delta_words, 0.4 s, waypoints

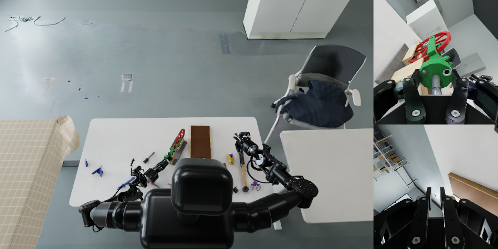R 317 1096 627, -32 51 80, -31 75 -59, 17. L -92 1155 504, 61 11 78, 44 -87 -22, 54. Camera 1267, 1 84 54, 100 -2 0

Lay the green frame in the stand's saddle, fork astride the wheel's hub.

R right 0 tipaway 0 close 1 L right 1 down 11 away 2 tipaway 0 close 40
